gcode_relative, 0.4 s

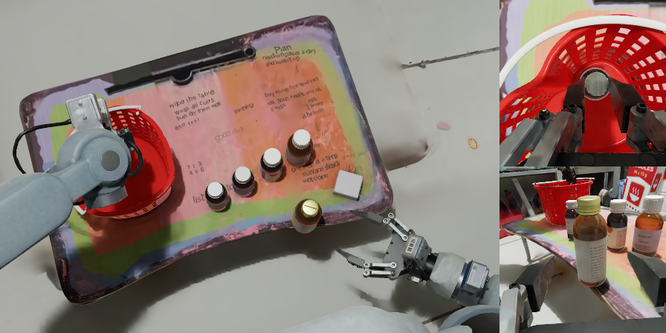R 229 -191 91, 70 69 -18, 71 -71 0, 73. L 518 154 122, 42 0 -91, -1 -100 -1, 22. Camera 109 32 1204, 25 -9 -96, -33 -94 0

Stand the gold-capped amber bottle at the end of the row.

T1 G91 G1 X0.5 Y0.0 Z0.4 A0.0 B0.0 C0.0 S73.7
T2 G91 G1 X-55.5 Y-21.9 Z70.2 A0.1 B-0.4 C-5.0 S0.0
